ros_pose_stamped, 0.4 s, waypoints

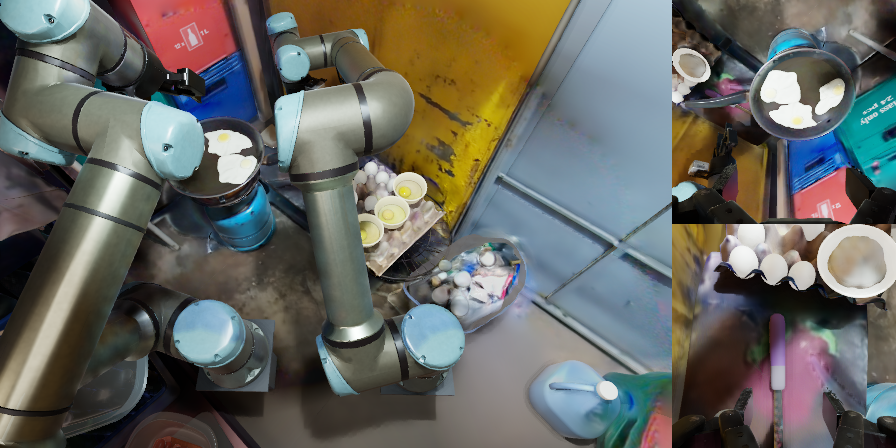R 660 69 339, -21 -16 -96, -82 57 8, 60. L 372 268 732, 51 0 -86, 0 100 0, 87. Camera -165 -46 1232, 48 3 -88, 2 -100 -2
right_pose: {position: {x: 0.6595, y: 0.0687, z: 0.3394}, orientation: {x: 0.461, y: -0.877, z: 0.023, w: 0.130}}
right_gripper: {position: 0.0598}
left_pose: {position: {x: 0.3723, y: 0.2682, z: 0.7317}, orientation: {x: 0.001, y: 0.965, z: -0.002, w: 0.262}}
left_gripper: {position: 0.0871}

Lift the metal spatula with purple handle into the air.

right_pose: {position: {x: 0.6553, y: 0.0698, z: 0.2689}, orientation: {x: 0.470, y: -0.872, z: 0.023, w: 0.137}}
